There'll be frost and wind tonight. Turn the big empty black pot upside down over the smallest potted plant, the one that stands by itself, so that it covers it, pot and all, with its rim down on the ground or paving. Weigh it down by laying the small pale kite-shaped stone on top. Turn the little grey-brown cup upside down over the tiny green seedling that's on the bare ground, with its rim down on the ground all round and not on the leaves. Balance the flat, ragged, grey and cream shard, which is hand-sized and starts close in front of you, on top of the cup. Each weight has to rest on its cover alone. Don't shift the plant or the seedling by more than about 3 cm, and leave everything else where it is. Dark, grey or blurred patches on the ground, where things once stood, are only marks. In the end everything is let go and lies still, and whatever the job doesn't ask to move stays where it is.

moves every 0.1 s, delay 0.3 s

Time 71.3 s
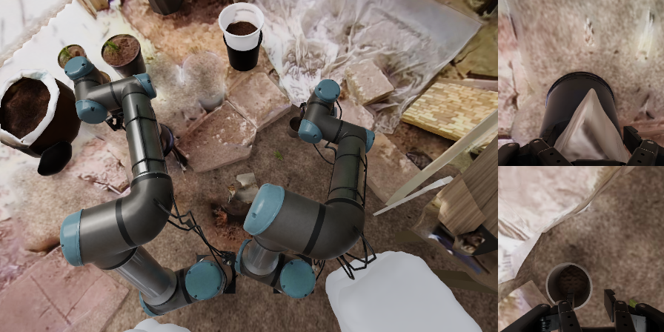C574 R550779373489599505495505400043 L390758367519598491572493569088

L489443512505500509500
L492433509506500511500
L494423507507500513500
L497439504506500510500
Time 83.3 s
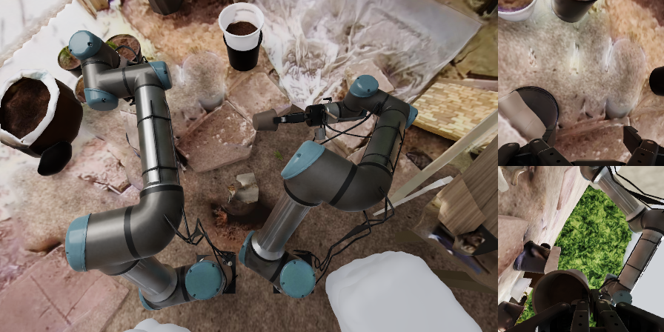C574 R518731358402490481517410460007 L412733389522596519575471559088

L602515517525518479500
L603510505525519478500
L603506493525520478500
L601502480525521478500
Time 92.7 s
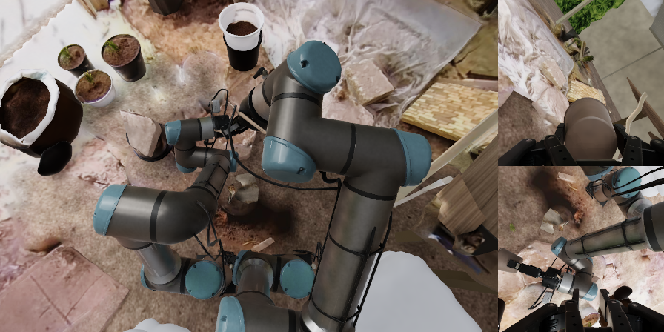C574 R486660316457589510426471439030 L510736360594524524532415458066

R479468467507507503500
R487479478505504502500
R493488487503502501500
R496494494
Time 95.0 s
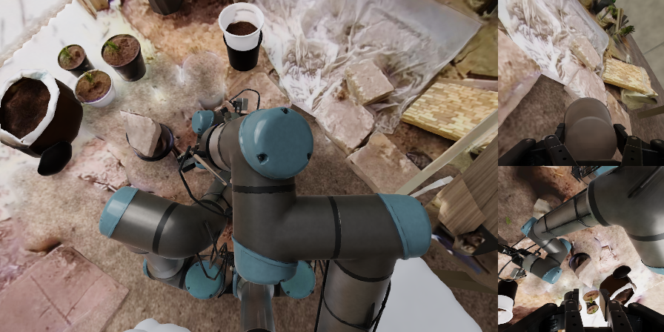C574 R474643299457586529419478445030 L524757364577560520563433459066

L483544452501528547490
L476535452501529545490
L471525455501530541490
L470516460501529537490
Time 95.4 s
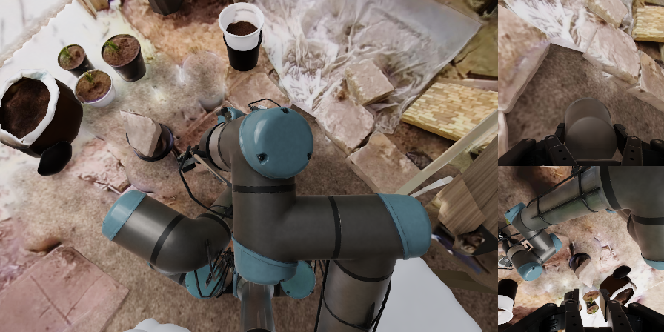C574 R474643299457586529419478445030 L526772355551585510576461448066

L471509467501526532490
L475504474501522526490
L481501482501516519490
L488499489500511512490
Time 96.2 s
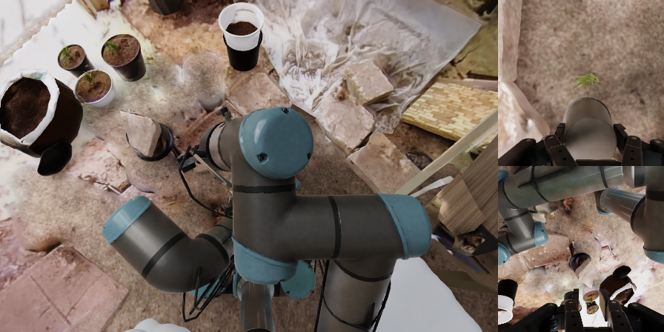C574 R474643299457586529419478445030 L515781339502600500560499420066

hold
hold
hold
L505499504
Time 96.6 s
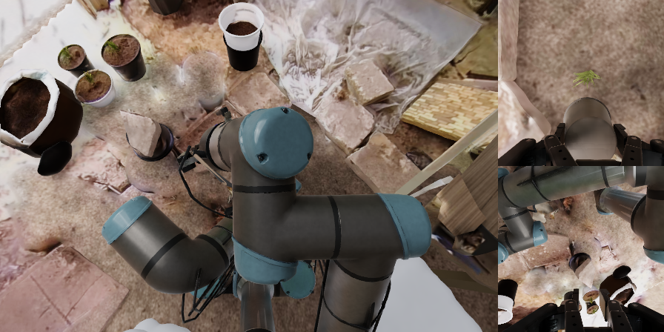C574 R474643299457586529419478445030 L514780338500600500559500419066

L510498507
L514498510
L517499512
L514499510
L515500511
L515501511
L517502512
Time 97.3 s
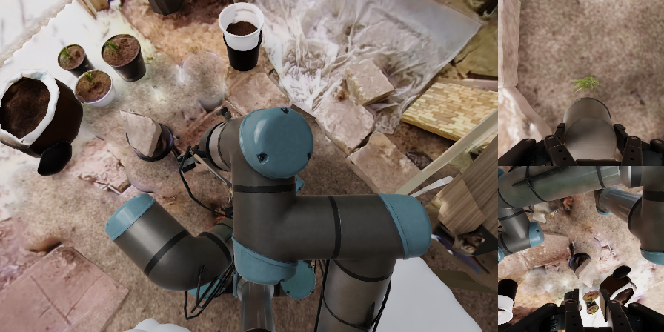C574 R474643299457586529419478445030 L517779340500600500559500419066

L518503513
L519503514
L520503514
L515503511
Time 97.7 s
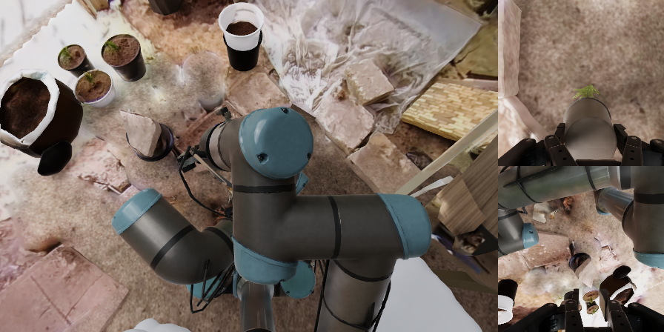C574 R474643299457586529419478445030 L521779343500600500559500419066

L514506510
L514510510
L512510508
L509515507
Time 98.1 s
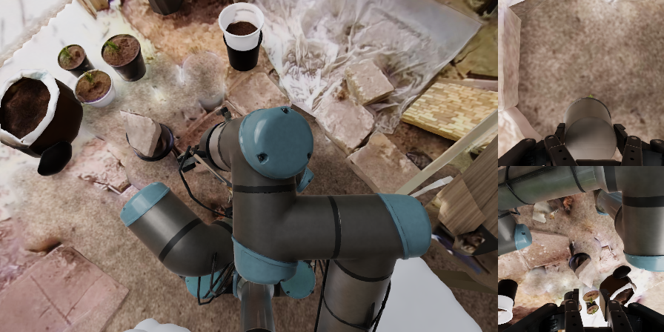C574 R474643299457586529419478445030 L525780347500600500559500419066

L506518505
L504522503
L502519502
L501521500
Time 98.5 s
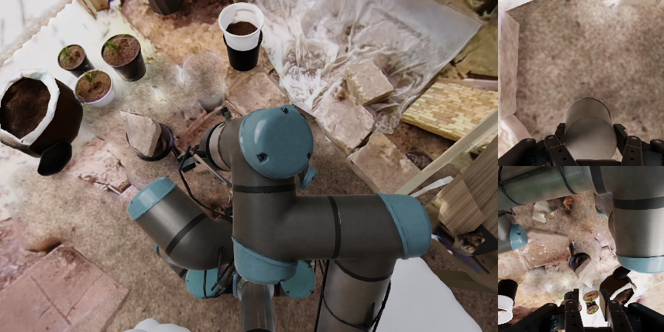C574 R474643299457586529419478446030 L528782349500600500559500419066

L500522499
L500519499
L500517499
L500515499
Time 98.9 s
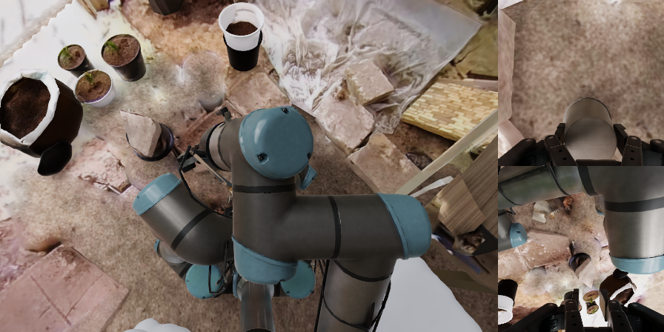C574 R474643299457586529419478445030 L529786349500600500559500419066

L500512499499500501522
L499510499499500501522
L499508499499500501522
L499505500499500500522
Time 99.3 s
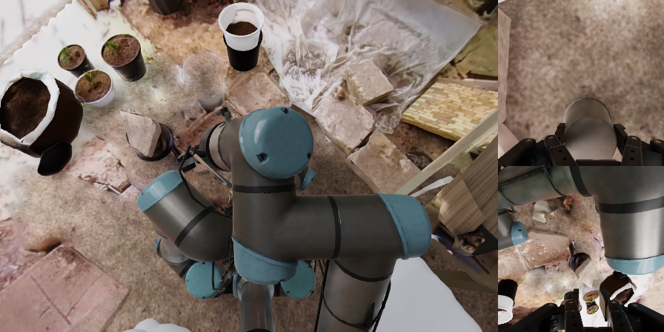C574 R474643299457586529419478445030 L529790349500600500559500419066

L499504500499500500520
L500503500500500500505
L500496500500505500500
L500489500500510500500
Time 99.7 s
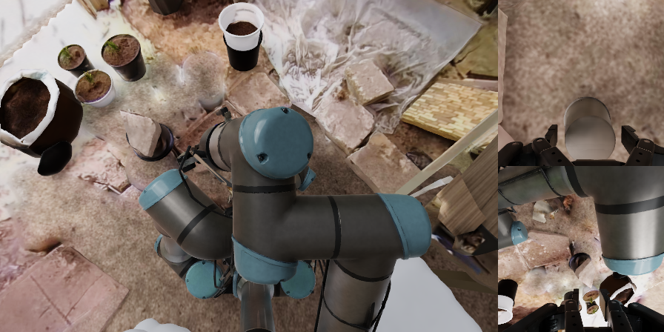C574 R474643299457586529419478445030 L529791349499600500558500419085

L499473500500517500500
L499459500500523500500
L499448500500528500500
L499442500500531500500
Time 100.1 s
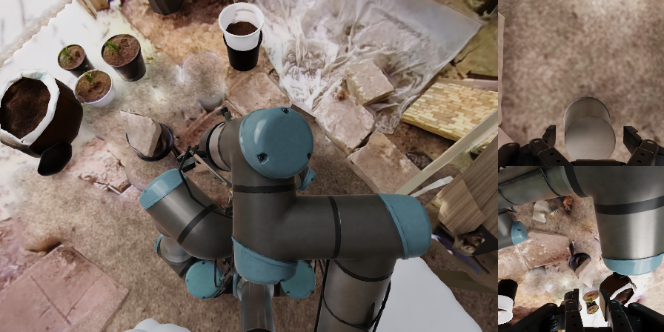C574 R474643299457586529419478446030 L529791349499600499555500417087

L499454500500524500500
L499468500500517500500
L499481500500509500500
L499490500500504500500
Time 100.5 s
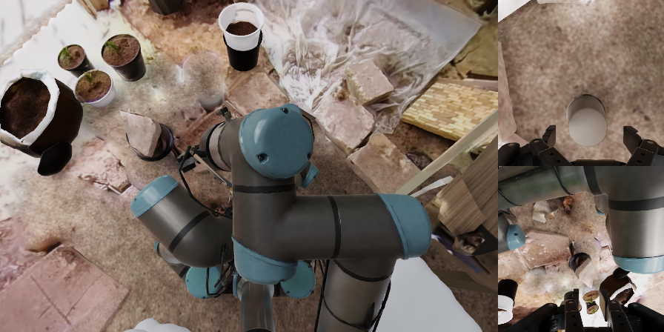C574 R474643299457586529419478446030 L529780349499600499536500407087

L500494500
L500497500
L500498500
hold
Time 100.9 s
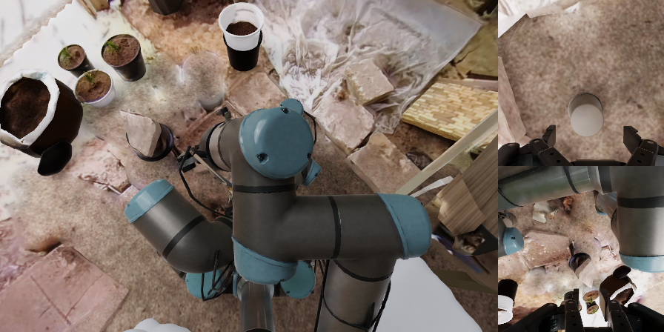C574 R474643299457586529419478446030 L529774349499600499526499403087

hold
hold
hold
L494501497
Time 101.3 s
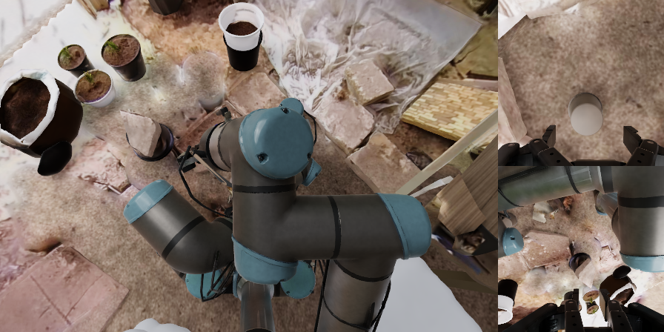C574 R474643299457586529419478446030 L529774349499600499526500403087

L479503486500501500500
L457507470
L433512452500503500500
L412519434500503500500
L399527421500504500500
L419524435500503500500
L418530431501503499500
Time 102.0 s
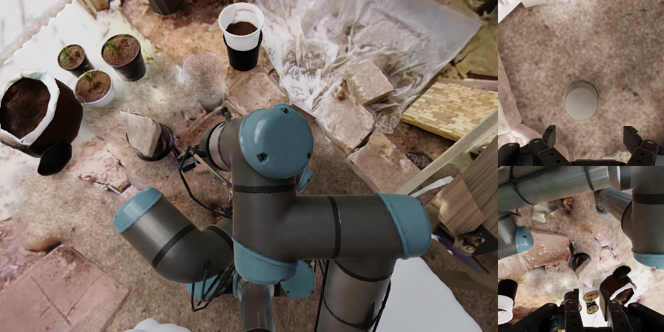C574 R474643299457586529419478446030 L520775343499600499525500403087

L422533431501503499500
L427534433
L440530443
L459522460
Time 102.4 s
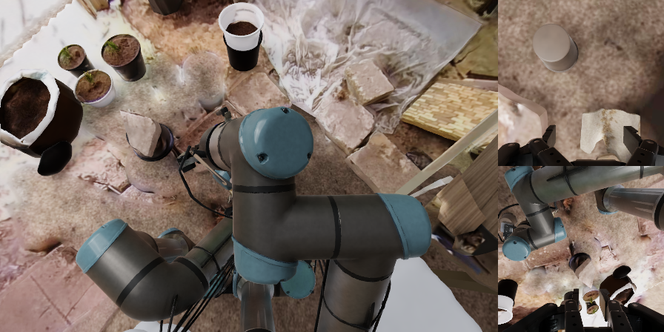C574 R474643299457586529419478446030 L499780326500600500523500403087

L476514476
L487508487
L494505493
L497503497
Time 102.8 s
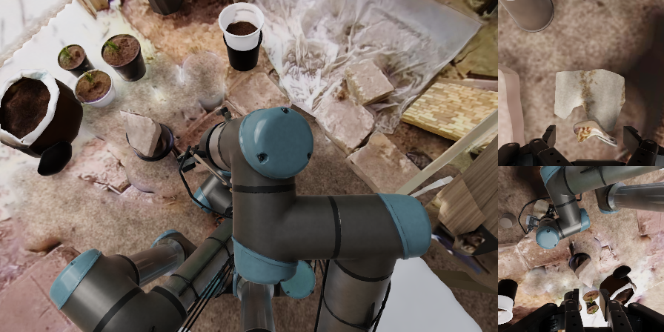C574 R474643299457586529419478446030 L484787312500600500521500402087

L499502498
hold
hold
hold
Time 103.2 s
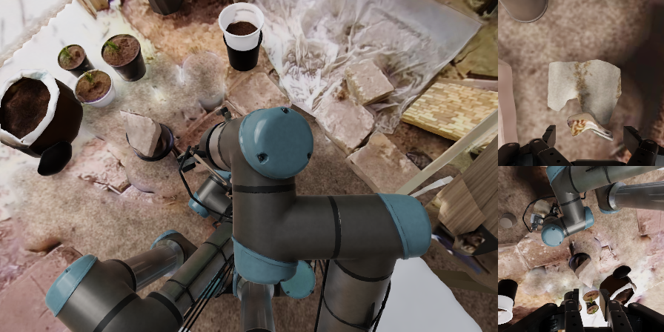C574 R474643299457586529419478446030 L482789310500600501521500402087

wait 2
L500505500
L501511500
L501517500
L501518500
L501520500
L500521500
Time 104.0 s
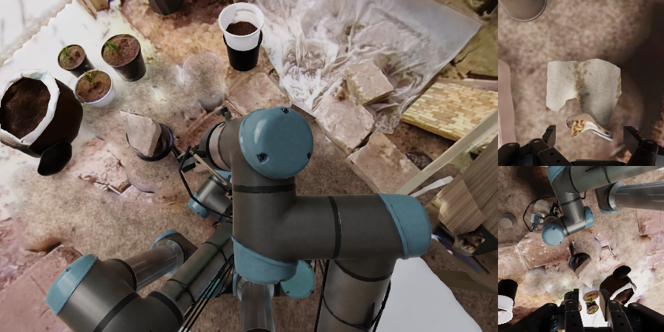C574 R474643299457586529419478446030 L482790309500600500521500402087

L500522500
L500521499
L500520499
L500516499
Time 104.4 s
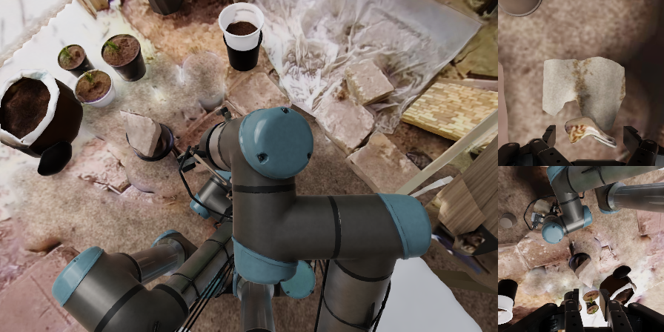C574 R474643299457586529419478446030 L482795310500600500521500402087

L500512500
L500508500500499500460
L500505500500499500460
L500503500500499500460
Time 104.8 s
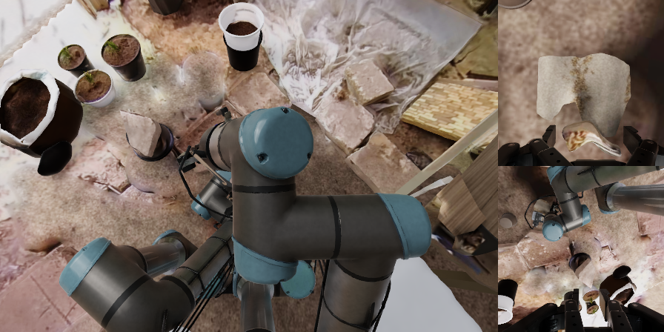C574 R474643299457586529419478446030 L482799309500600500521500402087

hold
L500501500500500501460
L500501500500500501460
L500501500500500501460
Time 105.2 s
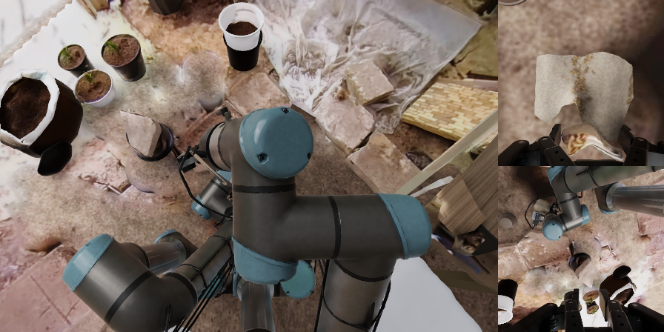C574 R474643299457586529419478446030 L482801309500600500521500402072

L500500500500500500460
L500494500
L500488500
L500476502
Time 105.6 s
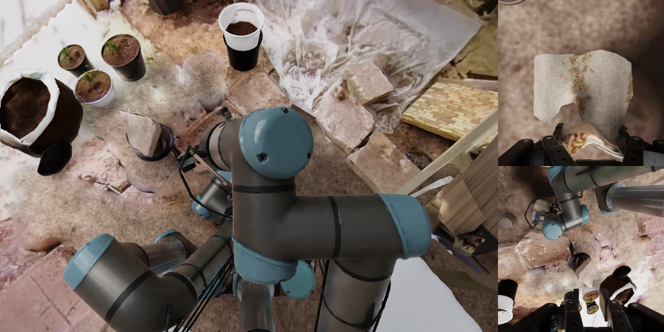C574 R474643299457586529419478446030 L482801309500600501521501402069

L500466504
L500455511
L500448517
L500458516
L500470512
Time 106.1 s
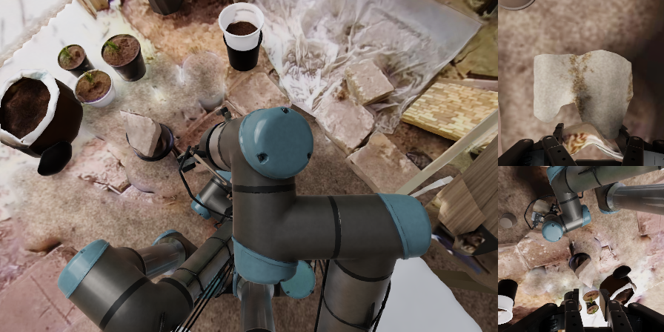C574 R474643299457586529419478446030 L482796310500600500521500402069

L499482507
L500490504
L500494502
L500497501
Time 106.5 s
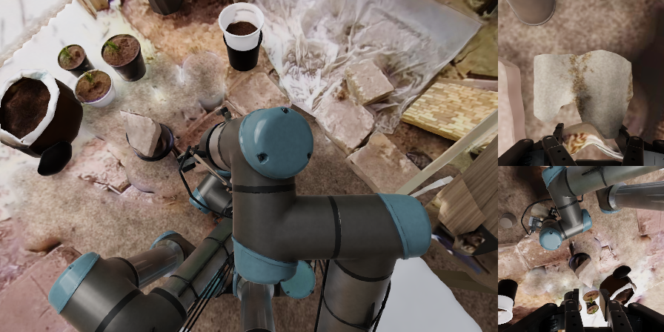C574 R474643299457586529419478446030 L482787313500600500521500402069

hold
hold
hold
hold
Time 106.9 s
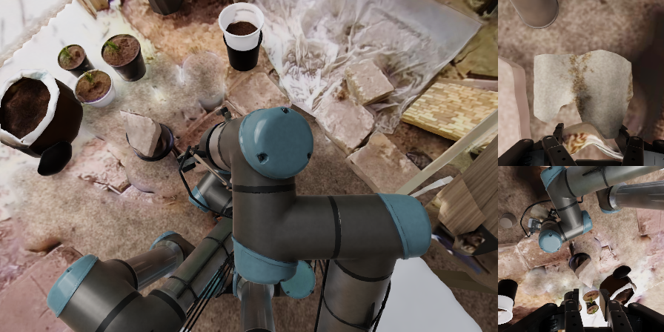C574 R474643299457586529419478446030 L482784314500600500521500402069

hold
hold
hold
hold
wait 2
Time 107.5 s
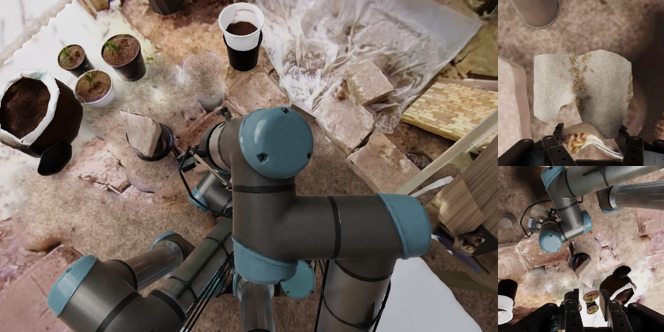C574 R474643299457586529419478446030 L482784314500600501521501402069

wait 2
L507497508
L527490528500501501490
L554483555500503501490
L581480580500504501490
L571484570500504500490
L583489577500504500490
L583495574501504500490
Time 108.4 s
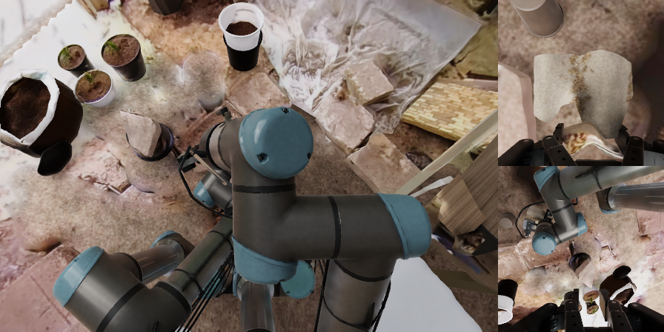C574 R474643299457586529419478446030 L488783320500600500521500402069

L574499564501504500490
L555500546
L534501529
L518501515
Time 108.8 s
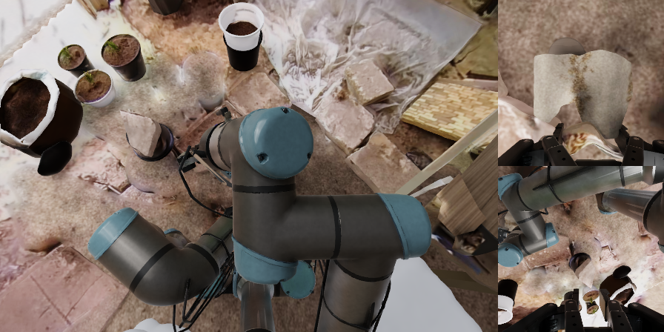C574 R474643299457586529419478446030 L507780338500600500517500401069

L509500508
L504500504
L502500502
hold
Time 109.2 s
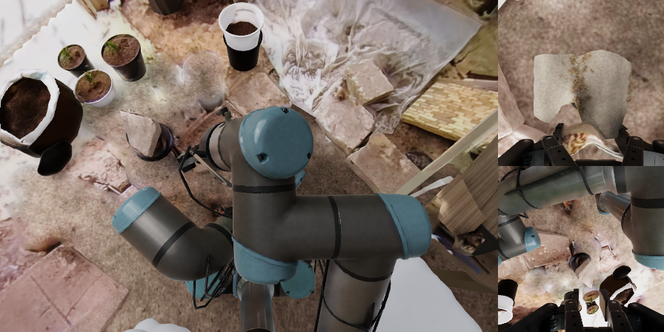C574 R474643299457586529419478446030 L517780347500600501515501401069

hold
L499505500
L499510500
L499513500
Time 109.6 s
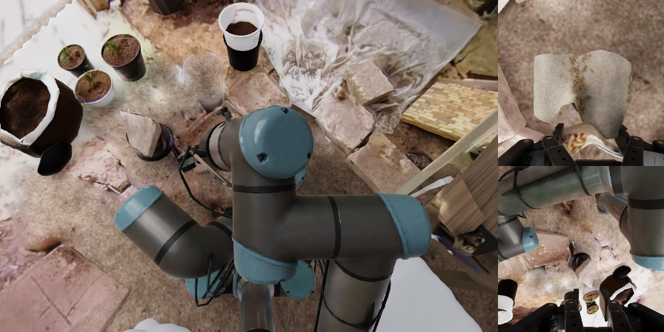C574 R474643299457586529419478446030 L518780348500600501515501401069

L499515499
L499513499
L499510499
L499507499
L499505499
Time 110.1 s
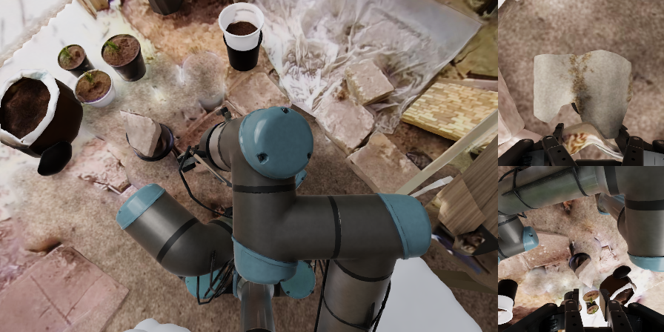C574 R474643299457586529419478446030 L518782348500600501515501401069

L499504499500500500519
L499503499500500500519
L499502499500500500519
L499502500499500500519
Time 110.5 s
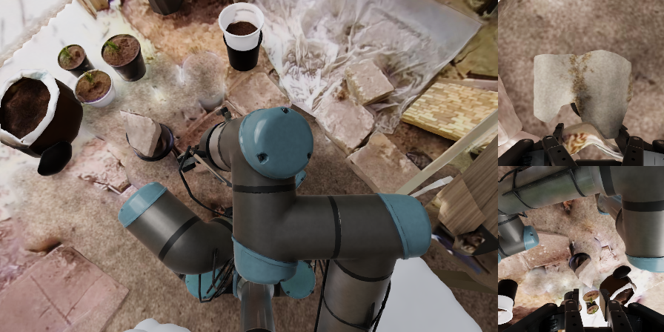C574 R474643299457586529419478446030 L518784348500600501515501401069

L499501500499500500517
hold
L500493500
L500486500
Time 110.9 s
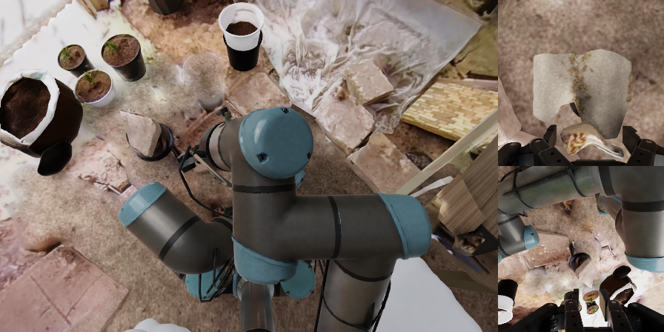C574 R474643299457586529419478446030 L518785348500600501515501401087

L501473500
L501460501
L493445500
L486433499
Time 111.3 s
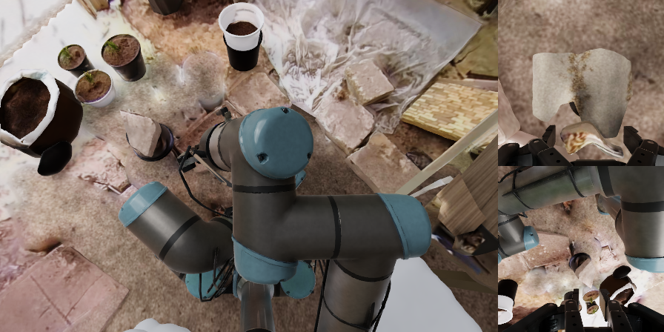C574 R474643299457586529419478446030 L517784348499600500515500401088

L473427497
L464424495
L469442495
L477460496
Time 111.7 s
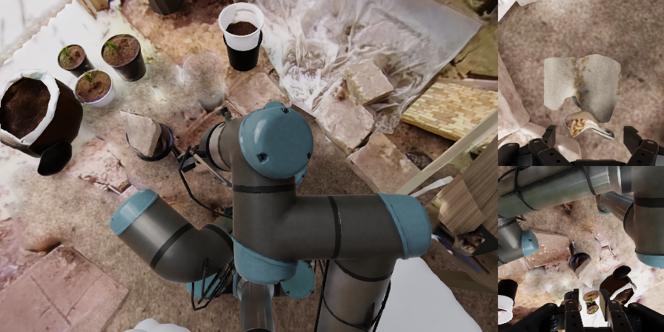C574 R474643299457586529419478446030 L516773348499600500515500401088

L486476498
L493487499
L497493500
L499496500
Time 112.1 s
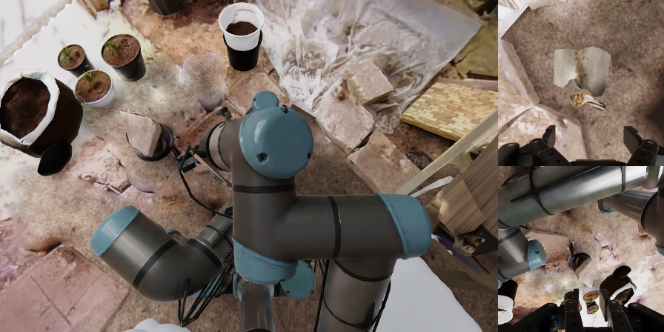C574 R474643299457586529419478446030 L509758346499600500515500401088

hold
hold
L501502500
L501502500
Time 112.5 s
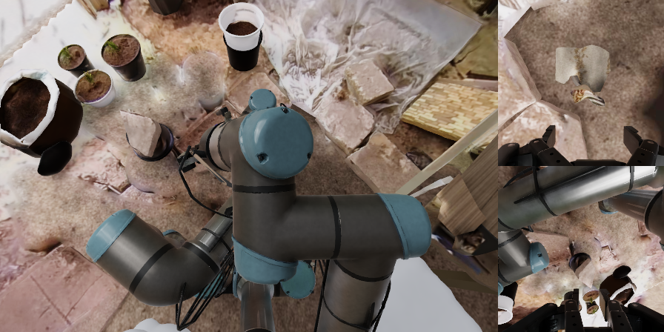C574 R474643299457586529419478446030 L507756346500600500515500401088

L501502500
L501502500
L501502500
L501502500
hold
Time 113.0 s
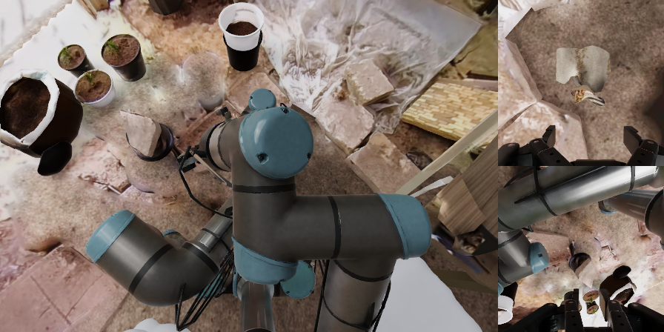C574 R474643299457586529419478446030 L508755346500600501515501401088

hold
hold
hold
hold
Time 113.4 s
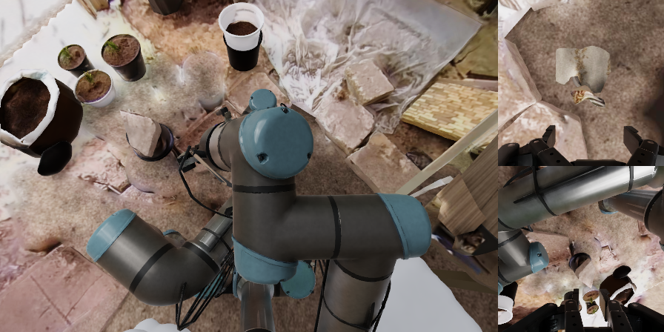C574 R474643299457586529419478446030 L508756346500600500515500401088

hold
hold
hold
hold
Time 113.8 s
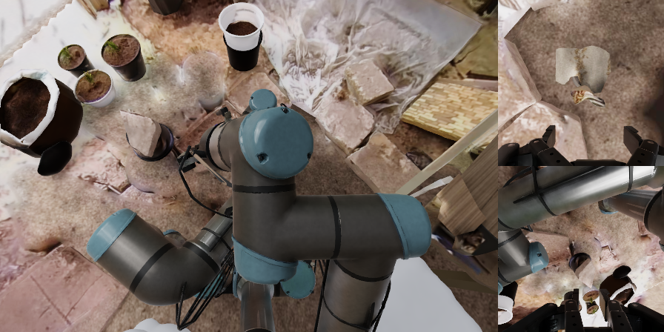C574 R474643299457586529419478446030 L508756346500600500515500401088

hold
hold
hold
hold
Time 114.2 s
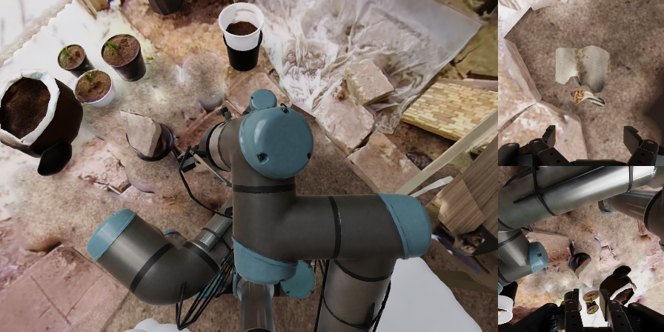C574 R474643299457586529419478446030 L508756346500600500515500401088

hold
hold
hold
hold
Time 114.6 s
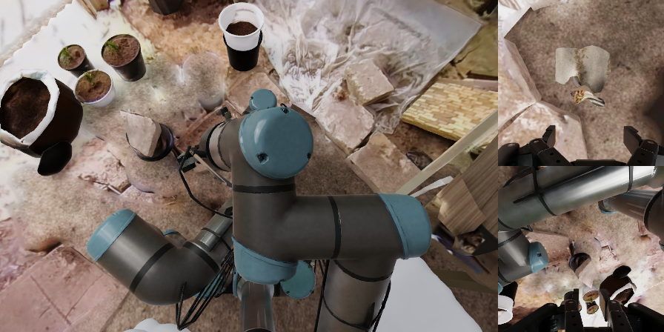C574 R474643299457586529419478446030 L508756346500600500515500401088

done
